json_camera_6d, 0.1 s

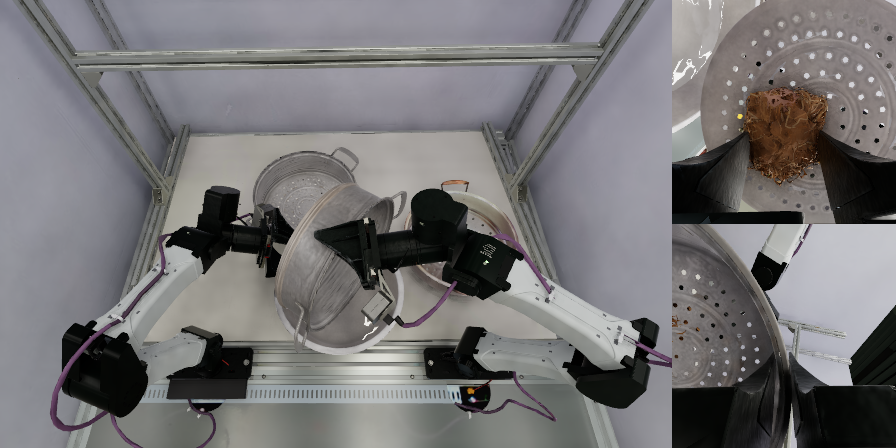R -23 25 608, -98 15 12, -17 -35 -92, 10. L -72 68 778, 94 13 31, 29 -81 -51, 64. Camera 953, -2 -51 -86
{"right": {"position": [-0.023, 0.025, 0.608], "rotation": [0.099, 0.926, -0.365, -0.168, -0.346, -0.923], "gripper": 0.010}, "left": {"position": [-0.072, 0.068, 0.778], "rotation": [-0.186, -0.569, 0.801, 0.285, -0.811, -0.510], "gripper": 0.064}}

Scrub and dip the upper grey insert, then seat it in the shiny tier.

{"right": {"position": [-0.023, 0.024, 0.600], "rotation": [0.111, 0.933, -0.342, -0.138, -0.326, -0.935], "gripper": 0.000}, "left": {"position": [-0.046, 0.046, 0.801], "rotation": [-0.148, -0.597, 0.788, 0.268, -0.792, -0.549], "gripper": 0.025}}
